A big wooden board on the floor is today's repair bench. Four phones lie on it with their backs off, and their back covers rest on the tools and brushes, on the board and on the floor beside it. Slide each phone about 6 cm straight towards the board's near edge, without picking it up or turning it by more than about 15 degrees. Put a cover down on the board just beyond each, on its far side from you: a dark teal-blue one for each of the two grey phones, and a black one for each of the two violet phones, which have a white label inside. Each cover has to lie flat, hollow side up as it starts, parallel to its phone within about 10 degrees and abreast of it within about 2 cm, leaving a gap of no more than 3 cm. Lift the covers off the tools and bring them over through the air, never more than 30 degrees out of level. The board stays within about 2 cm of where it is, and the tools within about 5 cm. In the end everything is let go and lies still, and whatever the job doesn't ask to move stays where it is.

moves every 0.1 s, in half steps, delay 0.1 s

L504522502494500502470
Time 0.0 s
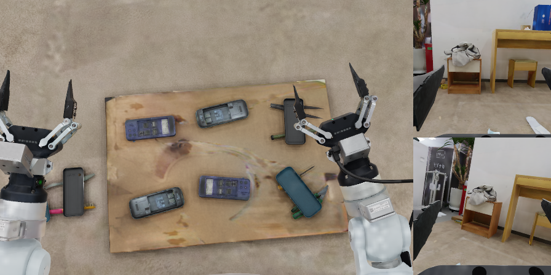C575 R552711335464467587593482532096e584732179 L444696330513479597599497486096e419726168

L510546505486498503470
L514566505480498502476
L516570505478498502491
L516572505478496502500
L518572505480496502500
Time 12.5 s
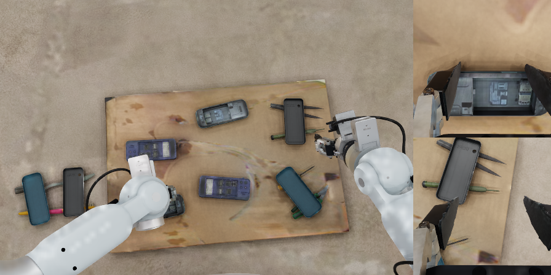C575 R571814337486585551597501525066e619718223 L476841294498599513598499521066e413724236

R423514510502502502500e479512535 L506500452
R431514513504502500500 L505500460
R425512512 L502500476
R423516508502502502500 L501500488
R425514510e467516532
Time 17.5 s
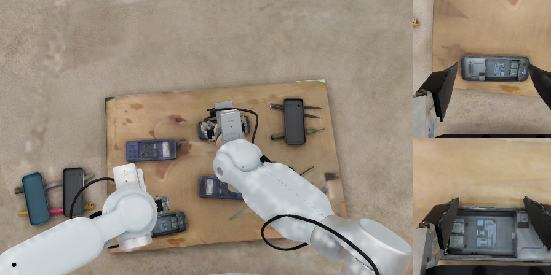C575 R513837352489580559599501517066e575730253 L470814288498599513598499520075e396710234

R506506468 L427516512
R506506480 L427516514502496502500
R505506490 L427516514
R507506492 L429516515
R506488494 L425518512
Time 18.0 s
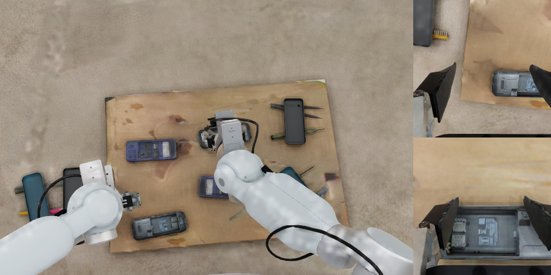C575 R513837348489580559599501517066e579731250 L453818291498599513598499522075e389704230

R506470494 L425518514502496500500
R503450490 L425516516
R501442484498500500500e540490497 L427516514
R501452464490504499500e537492495 L427516512
R502460454486504497500 L425514516502496502500
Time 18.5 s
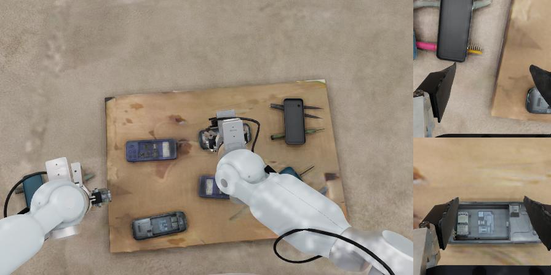C575 R514828343491583555599500515066e584730248 L435822294498599514597499523075e384699226

R498470446484506499500 L423514516
R501482438482508499500 L425516516
R503492434480508498500 L423516516
R501496436480506500500e512498495 L425516516502496502500
R501500436482508501500e512496501 L425516514
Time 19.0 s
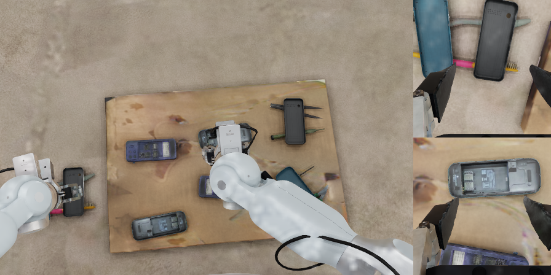C575 R514824328495591541600502509066e587730245 L418826298497599515597499525075e382696224

R507502440482506497500 L425516512
R503500440482506499500 L423514514502496502500
R500502442482506499500 L429514515
R499502460488504501500e509492511 L453508508
R496502468492504501500e515486519 L471504506
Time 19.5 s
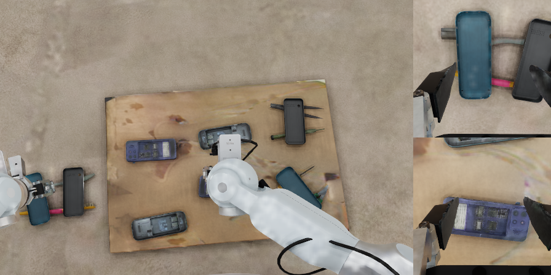C575 R514825313498597526600502503066e589730244 L402830300496599516596500527075e381694224

R506500472492504497500 L485502507e499488516
R504498472492504497500 L486502505e499486518
R502498476492502499500 L487500507
R498500478494502502500e511488517 L488500505
R499502484496502502500e512484523 L492500505
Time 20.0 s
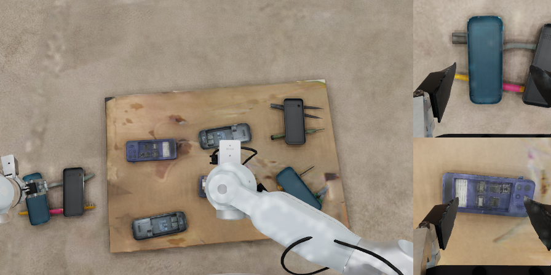C575 R515826306499598519600501500066e590729246 L399830301496599516596500526075e381693226

R507500490496500498500 L494500504
R505498492496502500500 L494500504
R501498490 L492500503e499488516
R501498490496502500500e507488517 L492500505e499486518
R505502490e507488517 L494498506
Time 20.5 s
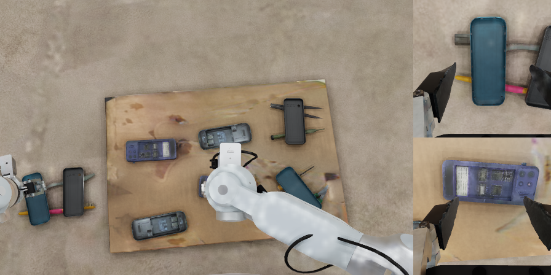C575 R515826302499599515600502498066e592727248 L398831301496599515597500526075e381692227

R506498504 L496498504
R506498506
R504500504 L498498504
R504500504 L498498504
R504500504
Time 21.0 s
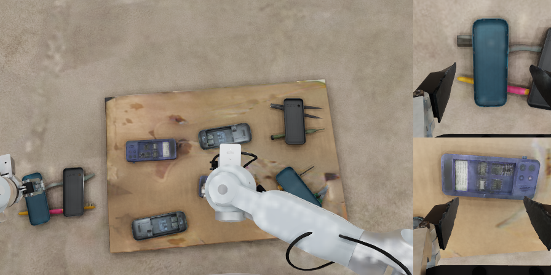C575 R515826302499599515600501499066e592726250 L398831301496599516596500526075e381691228

hold
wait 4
R500506526
R498512550
R495518568
R493522570
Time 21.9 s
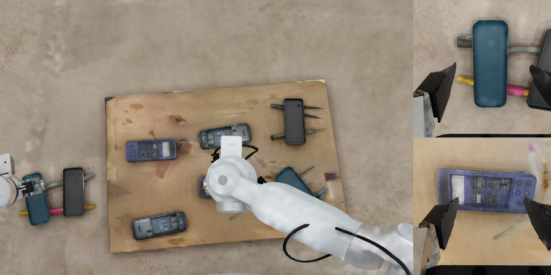C575 R516828310500599515600501499066e589725254 L398830301496599516596500526075e380691228

R496536554e469486542
R497550538e469486538
R501550512
R502542496
R498522478
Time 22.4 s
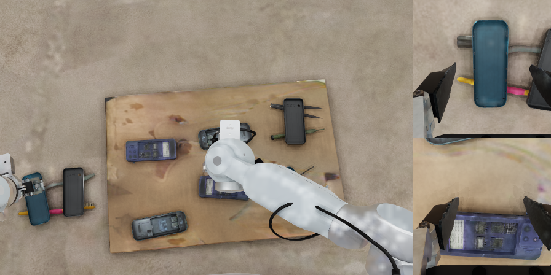C575 R516838318500599516600501498066e584724260 L398830301496599516596500526075e380691228

R498510468
R500502454e523498492
R504500444e529496488
R505502436
R503502438
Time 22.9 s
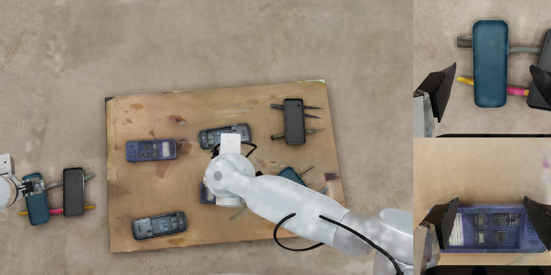C575 R516838310500599516600500498066e587724258 L398830301496599516596500526075e380691228

R500502442
R502502450
R501504464
R502504476
R499504484
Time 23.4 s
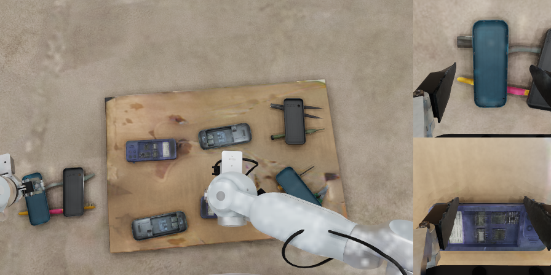C575 R517838302500599516600501498066e591725254 L398830301496599516596500526075e380691228

R499504486
R501486488
R499468488
R507448492500494500500
R512438499502490502500
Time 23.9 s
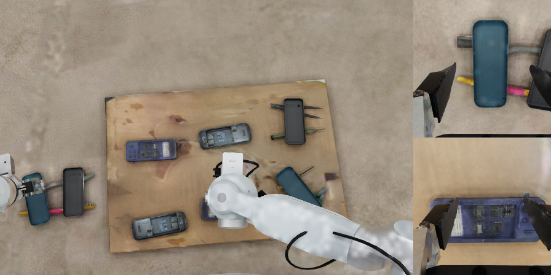C575 R517833300500599515600500500066e594723254 L398830301496599516596500526075e380691228

R534444507504484502510
R549456510506480500510
R564470509506476500508
R566480505506474500500
R572488506506474500500
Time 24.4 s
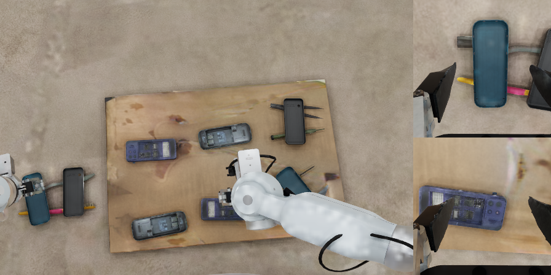C575 R529823301496598519598501518075e608714254 L398830301496599516596500526075e380691228

R572492504504474500500
R574496504504474500500e558436506
R574498506506474500500e554432508
R576498508506474500500
R570498507504476500500
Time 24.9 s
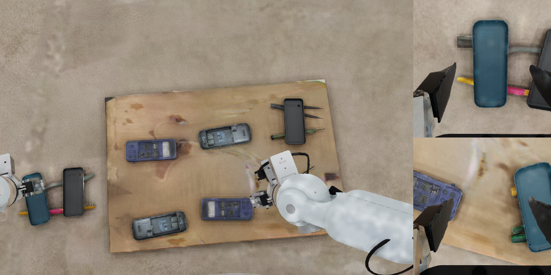C575 R545822303488597522591501541075e621702253 L398830301496599516596500526075e380691228

R550500504502486500500
R538500503502488500500
R532500500502486500500e515464511
R536500501502488500500e515462513
R532498504502490500500
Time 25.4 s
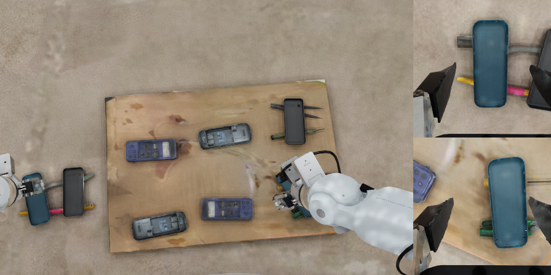C575 R555823303484596523585501553075e627693253 L398830301496599516596500526075e380691228

R524498506502494500500
R518500501502494500500
R516500499500494500500
R518500499500494500500e503480510
R516500503e503480512
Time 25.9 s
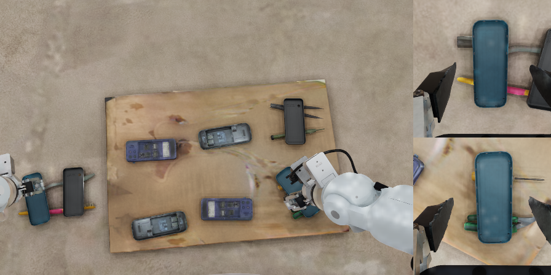C575 R559822303483596523582501558075e629689253 L398830301496599516596500526075e380691228

R514500503500496500500
R506500500
hold
hold
hold
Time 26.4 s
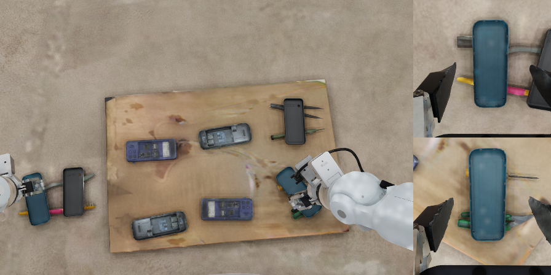C575 R561822304482596523581501559075e630687254 L398830301496599516596500526075e381692229

hold
L505520492500498500493
L507540485500496500493
L512558477498496500495
L510560479
L503552488
Re497490514 L499546492
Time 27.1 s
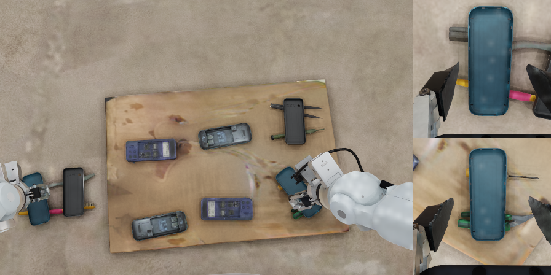C575 R561822304482596523581501559075e629687255 L399842299496599516596499529070e384697230

R500526498500498500493e487504519 L498534496
R500552496500496498493 L498526496
R500564494500498498494 L498512498498500500466
R501566488 L500506498498500500466
R501550490 L502502498500500500474
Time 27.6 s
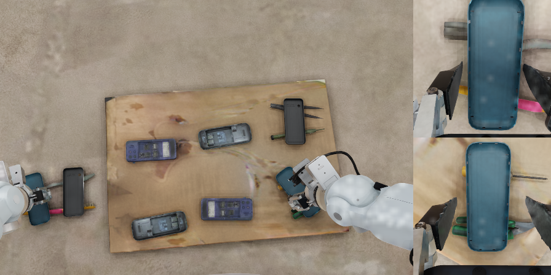C575 R561832304482596523580500560069e626691257 L398847298495599515596500529052e387701232

R503536492 L504502500500500500485
R500520496500500500467 L504502498500500500485
R500510496500500500467 L506502498500500500485
R498504496500500500475 L504500498e499494508
R498502496498500500484 L504500498e499494508
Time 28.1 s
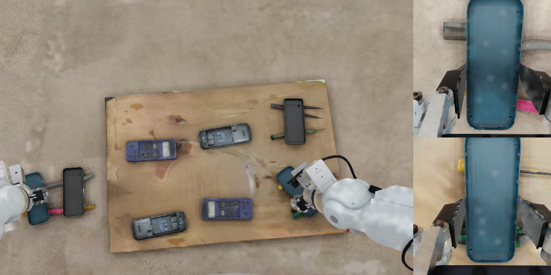C575 R561837303483596523580500560052e623694258 L399847298495599516595500530052e387701232

R498502496498500500484
R498502496500500500484
R500502496 L500480498
R500502496 L500458498
R500502496 L504438504500504500490
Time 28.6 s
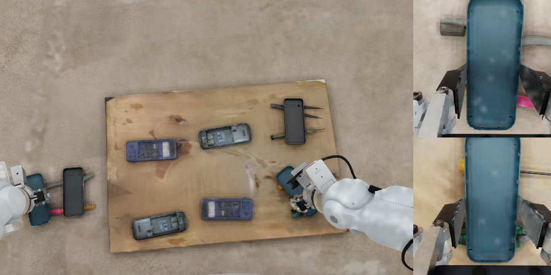C575 R561837304483596524580500560052e623694258 L399844297495599515596500529052e385698231

R500502496 L511428509500508500490
R500482496 L531430510502516498490
R500460496 L544438507504524498490
R491442515500494500490 L556454504502534500490
R481434535502488498490 L564466503502538500490
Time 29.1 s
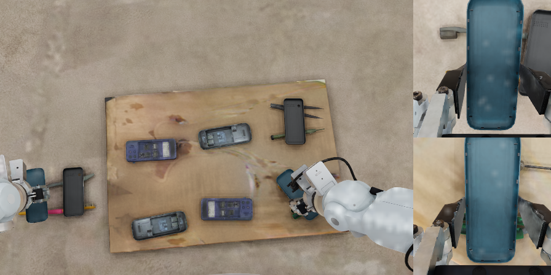C575 R561832301483596521579500562052e624691259 L406829298497599516599501512052e380690229

R464446553506480498490 L570478505502540498490
R455460561506474496490 L566486501502540498490
R451476564506470496490 L564494501502540500490
R447482568508470497490 L568498501502540500490
R451490566508470495490 L568500503502540498490e511492539
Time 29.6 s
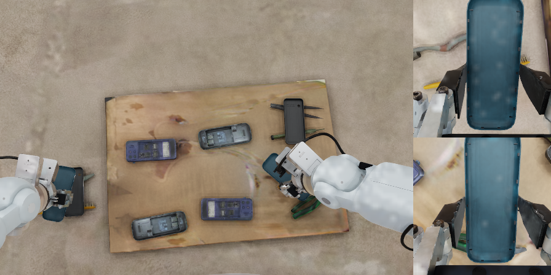C575 R551824313481596521563496578052e620688266 L422826298504598518597500476052e381688232

R449492566506470496490e447488560 L564500501502540498490e513488543
R449494568506470496490e443484562 L560500503502540500490
R452492573510468495490 L564502503502540500490
R451492568510468497490 L564502503502540500490
R451494564508470497490 L562500503500540498490
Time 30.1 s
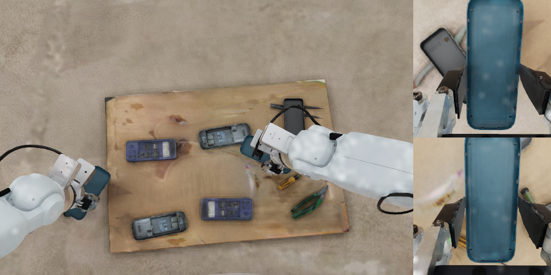C575 R538824326478595520538490592052e607686278 L438827298511598517582500443052e385687242

R453496567508470497490 L562500501500540498490
R449494568508470499490 L558502504502538500490e528488554
R451494568508470499490 L558502504502538500490e532486559
R453494569510470497490 L558502504502540500490
R453494567510470497490 L556502506502540500490
